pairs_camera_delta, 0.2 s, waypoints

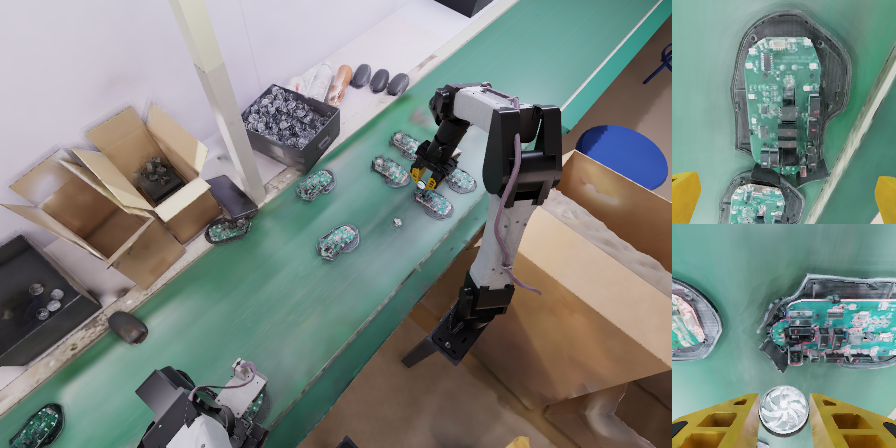R 225 -109 907, -20 62 76, 75 60 -29, 24. L -193 370 654, 1 48 88, 88 42 -23, 90. Camera 811, 0 -47 -88

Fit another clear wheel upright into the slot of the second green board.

R: position x=+7 y=+3 z=+10 rotation rx=-0.7 ry=+0.9 rz=+0.1 grip=-5 | L: grip=-1
